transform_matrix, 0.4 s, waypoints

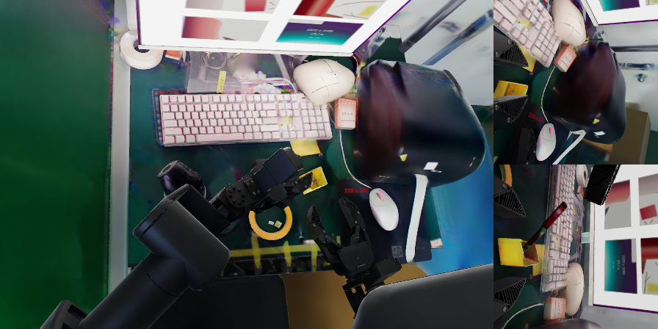R 287 -204 71, 95 22 -22, 22 -98 0, 73. L 344 -105 156, 40 -79 -47, -87 -49 8, 38. Camera 152 200 872, 26 -25 -93, -6 -97 24
right matrix: 0.219 0.222 0.950 0.287 0.046 -0.975 0.217 -0.204 0.975 -0.004 -0.224 0.071; gripper: 0.073
left matrix: 0.293 -0.867 0.404 0.344 -0.371 -0.493 -0.787 -0.105 0.881 0.080 -0.466 0.156; gripper: 0.038

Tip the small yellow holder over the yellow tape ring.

right matrix: 0.218 0.219 0.951 0.288 0.046 -0.976 0.215 -0.205 0.975 -0.003 -0.222 0.072; gripper: 0.074
left matrix: 0.292 -0.867 0.404 0.352 -0.371 -0.492 -0.787 -0.104 0.882 0.079 -0.465 0.159; gripper: 0.039
